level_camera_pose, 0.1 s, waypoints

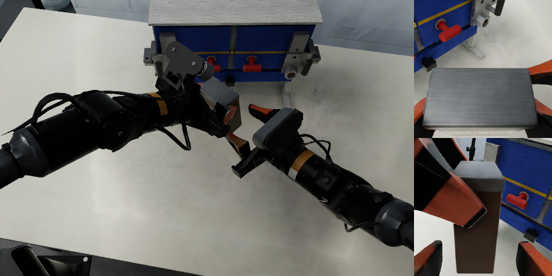R 69 502 302, -64 27 72, 73 -9 68, 67. L 20 469 329, 65 57 50, 68 -14 -72, 69. Camera 704, 1 88 47, 100 -1 0
R517625325436527572573491568067 L505617332565557550568486428069

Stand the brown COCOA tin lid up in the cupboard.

R515625327436526572573492568068 L505617332565557550568487428054
